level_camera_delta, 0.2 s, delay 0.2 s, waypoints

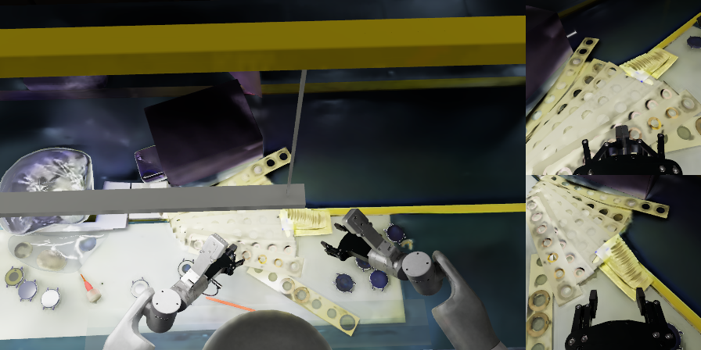R 175 1065 294, -59 64 49, 62 -3 78, 52. L -82 1089 268, 51 54 66, 79 0 -61, 0. Camera 1181, 0 92 40, 100 0 0

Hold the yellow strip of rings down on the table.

R490520470498476497499 L540530460500518501500
